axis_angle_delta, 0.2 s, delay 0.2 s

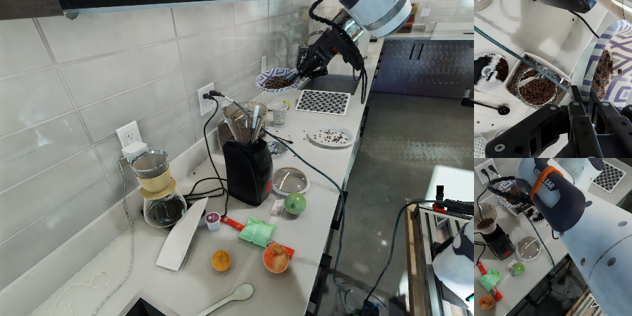R 533 -258 384, 66 15 -74, 62 45 64, 11. Camera 313 533 609, 42 -72 -55, -88 -47 -6

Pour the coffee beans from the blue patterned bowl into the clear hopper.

position: 4.5 3.2 2.2; rotation: -0.38 0.36 0.85 4.2; gripper: 1.1
